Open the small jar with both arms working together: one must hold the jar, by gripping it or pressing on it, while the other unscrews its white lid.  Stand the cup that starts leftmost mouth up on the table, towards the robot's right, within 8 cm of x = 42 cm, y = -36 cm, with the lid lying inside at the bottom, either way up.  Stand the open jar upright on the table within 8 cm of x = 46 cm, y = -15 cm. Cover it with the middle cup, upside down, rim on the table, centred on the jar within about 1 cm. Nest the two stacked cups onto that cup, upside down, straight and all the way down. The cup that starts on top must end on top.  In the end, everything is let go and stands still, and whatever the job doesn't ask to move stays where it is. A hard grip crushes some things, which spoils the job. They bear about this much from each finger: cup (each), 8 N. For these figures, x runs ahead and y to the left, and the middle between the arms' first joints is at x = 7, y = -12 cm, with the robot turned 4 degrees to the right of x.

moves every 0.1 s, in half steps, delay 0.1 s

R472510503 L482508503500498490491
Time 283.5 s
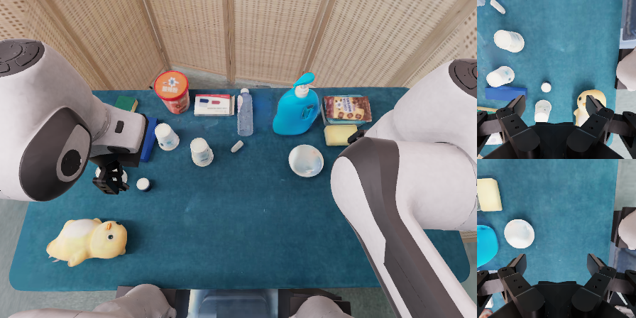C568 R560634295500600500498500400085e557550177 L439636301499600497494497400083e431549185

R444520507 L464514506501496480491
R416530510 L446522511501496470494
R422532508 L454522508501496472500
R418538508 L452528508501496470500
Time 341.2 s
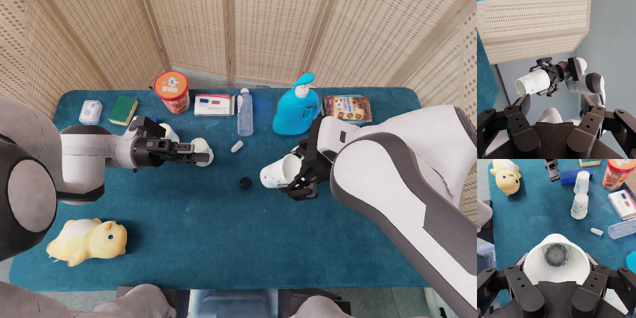C568 R527643300446584509530509595070e573549183 L479636312595475484473405487072e429554261

R555564485490524468500 L475520527519508529500
R557570485490526468500 L473520529520510531500
R562574489490526466500 L473522529520510533500
R556570491490524468500 L475520527520508531500
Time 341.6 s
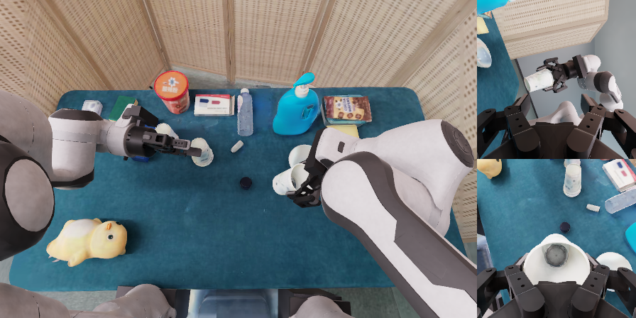C568 R535652298458590511542509590070e569548183 L474641316597492478487403480072e429553260

R558574491490524466500 L475520529520510531500
R560578491488526467500 L475520529520510533500
R556572493490524468500 L479520527518510531500
R554578493490524468500 L479518527518510531500
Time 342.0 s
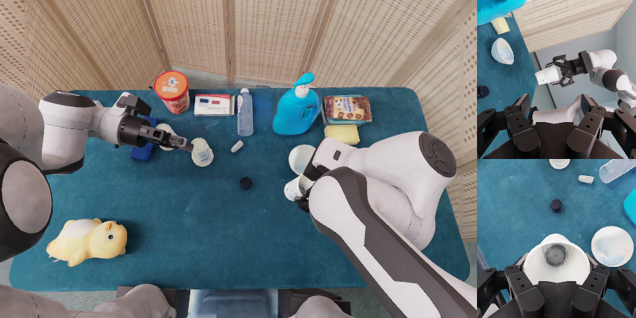C568 R544663296473596510554507584070e564546187 L469646321596511473503405470072e429553260

R552582493490524468500 L479520527518510531500
R550586494490524468500 L479520527518508531500
R542594496491520472500 L479520529518508531500
R532600498491518474500 L479518529520508531500
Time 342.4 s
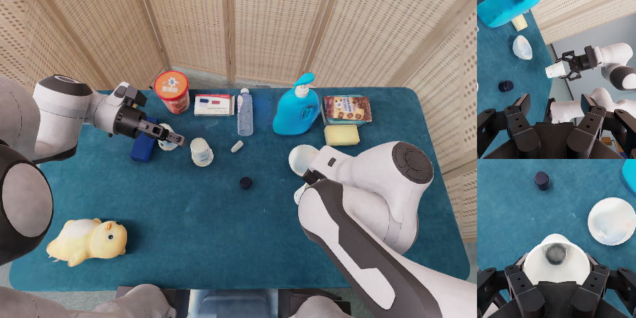C568 R551673295485599508562503578070e560544195 L465650325592526471515408463072e430553259

R526604501491516476500 L479518529518510531500
R516600503493514480500 L474522533520512535500
R508594506495512484500 L470528538522512539500
R502580506496508490500 L466530542524512543500
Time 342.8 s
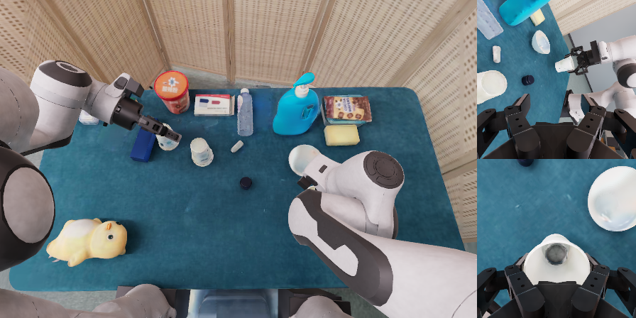C568 R554686294494600505568500574070e557542210 L460655330584545469528416453072e431552258

R498568506498504492500 L466532542526514545500
R496552510 L466530542526514545500
R495542514 L466530542526514545500
R493530516 L464530542526512545500
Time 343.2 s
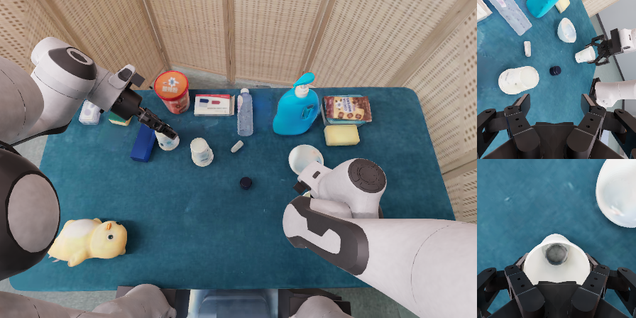C568 R555695293496600503569500573070e557543222 L453661337568567471542432440072e433552258

R493522516 L464532542524512545500
R493514514 L466532540524512543500
R493508514 L466532540524512543500
R493504514502502498515 L468534540524510543500
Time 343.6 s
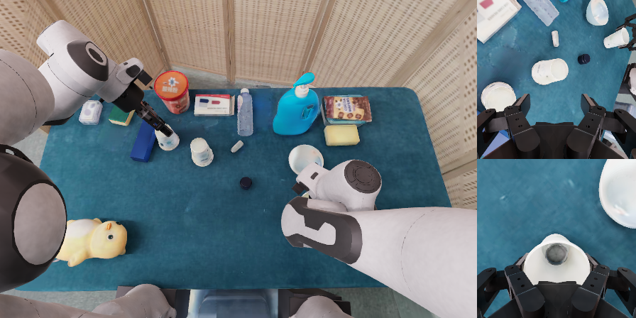C568 R555697293497600503569500573071e557543226 L445668345545586478551455427072e435552257

R493502514502502498515 L468538536524510545500
R493492512502502498512 L470546532524510545500
R493484510 L471552525524510543500
R496454506 L477556519522510539500
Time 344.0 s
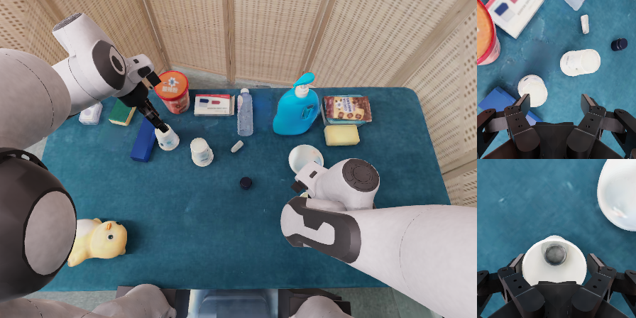C568 R554697294497600504569499572085e557543225 L440673352525596487554475420072e438552257

R498426502 L481562513520508537500
R500410498 L484560509516506531500
R502392496502514498500 L492562500513506527500
R504386492500528498500 L496562496511504523500
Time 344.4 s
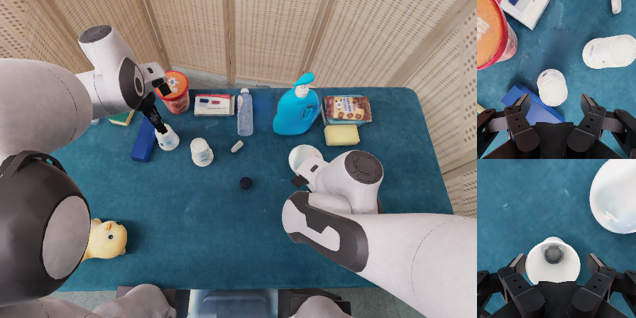C568 R554689296497600503570500571085e556542216 L437681355507600496552493415072e441553258

R503408488500528498500 L500548494509502516500
R505408486498532498500 L502532492504500510500
R505406484496536496500 L500516492
R505424486496530496500 L498508492
